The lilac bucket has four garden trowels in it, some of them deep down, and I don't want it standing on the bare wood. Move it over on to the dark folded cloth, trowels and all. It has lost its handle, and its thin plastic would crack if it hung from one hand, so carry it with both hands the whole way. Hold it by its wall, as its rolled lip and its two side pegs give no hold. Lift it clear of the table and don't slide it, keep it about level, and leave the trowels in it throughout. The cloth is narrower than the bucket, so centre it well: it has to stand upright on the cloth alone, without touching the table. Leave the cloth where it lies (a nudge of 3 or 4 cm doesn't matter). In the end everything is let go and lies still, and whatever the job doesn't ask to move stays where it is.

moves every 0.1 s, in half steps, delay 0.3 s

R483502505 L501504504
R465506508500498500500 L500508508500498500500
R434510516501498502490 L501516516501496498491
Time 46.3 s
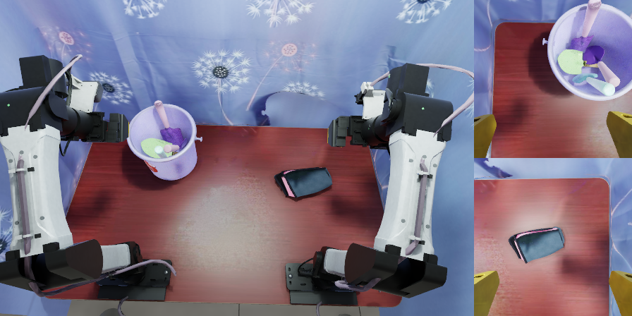C559 R571640346498589545600503498094 L420637347500588548600499501094

R415514523503500503490 L503520524503494497491
R388516530506502505486 L504526528503492497486
R372520532504506505491 L505530532503490495490
R363524537504508505487 L505534532503488495486
R362530541501510504490 L505538532503488495491
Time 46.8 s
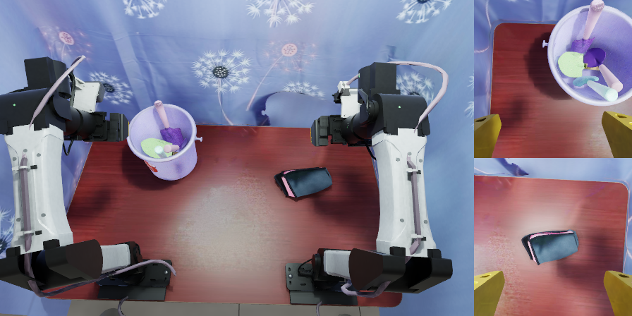C559 R557642349494589545600503507082 L420640350500587549600499502083

R364532541501512504486 L505540532503488495487
R363526543505512503490 L505540530503488495490
R360514548510510505486 L505540530503488495486
R357504551513508509490 L504542528503488495490
R357506551513508509487 L504542528503486495487
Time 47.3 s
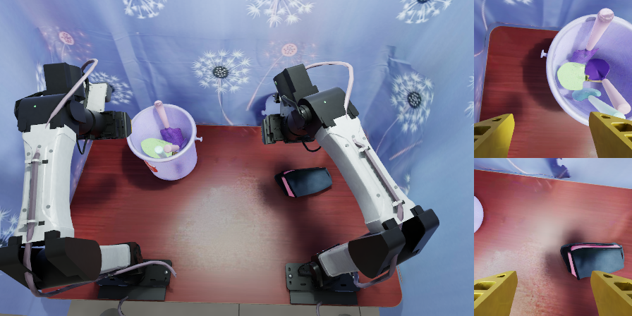C559 R525650356490590543599505514060 L420647356500586551600496508061

R354510550513506509491 L504544526502486493491
R352516551511504509489 L503544524502486493489
R352520549511504509493 L504546520502488493493
R368522546511504509500 L505542515501490496500
R385520541511502507500 L504538513501490496500
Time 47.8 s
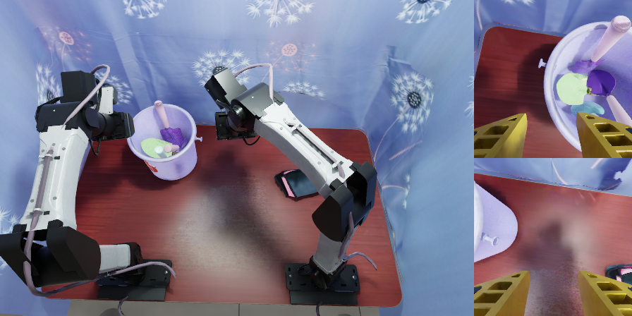C559 R493658364487589544598506517039 L421656362498584554599493514039

R416512534511504507500 L503528511501492498500
R439506527511504507500 L502522508501492498500
R466496519508504506500 L502512506
R479486515508504506500 L501506504
R487480512508504506500 L502500506
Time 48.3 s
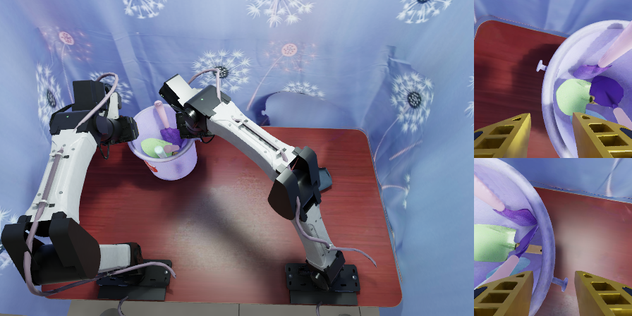C559 R469667370484588545598508519034 L421664365498584554598490520034

R491482511507504504500 L504500505
R491484511507504504500 L504500505
R491484511507504504500 L504500505
R492490507505502503500
R493494504
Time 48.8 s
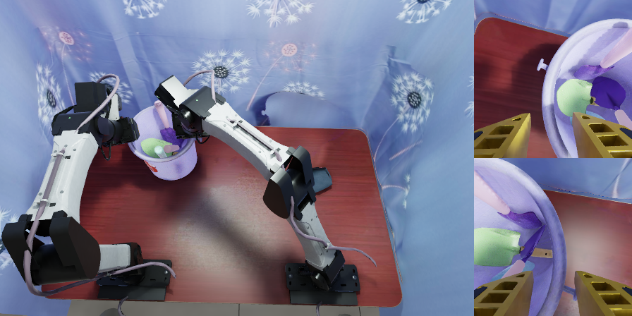C559 R467667371483587546598509519034 L421665365497584554597490521034

R497498503
hold
hold
hold
hold
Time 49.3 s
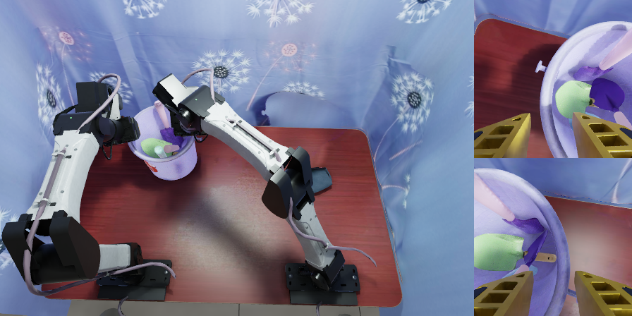C559 R466666372483586549598509518034 L421665365497584555597490522034

R500514508 L503514510
R501526516 L505528517
R502550522 L505548524
R504576520494500493500 L502558527
R510584518493500490500 L499554523
R513576517493498490500 L499546517
R514556512493498492500 L499528511
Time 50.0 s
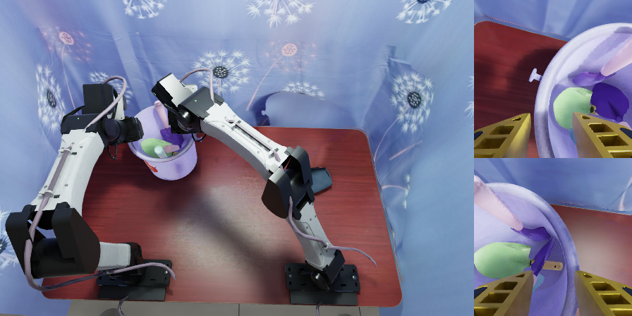C559 R463666375479583552597513518034 L422670369497583556597489521034

R515542508494498493500 L500518508
R513532502494498493500 L499510504
R515530500494498493500 L501504502
R514528498494498493500
R514526498494498493500
